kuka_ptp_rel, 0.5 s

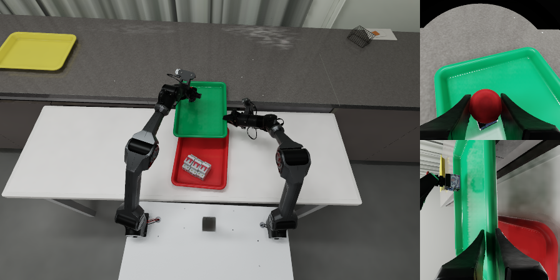R joints 5 119 -79 83 51 -33, 470 -84 119, 38 81 -44, 0 -48 -88, 11. L joints -19 129 -122 -5 38 0, 583 90 186, 71 -25 -66, -32 -95 1, 37. Camera -140 9 1001, 48 -1 -87, 1 -100 2

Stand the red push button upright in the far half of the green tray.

R: GRIP(0.0)
L: PTP_REL {A1 -0.13, A2 -0.32, A3 3.64, A4 -0.36, A5 -3.54, A6 0.44}
L: GRIP(0.0)
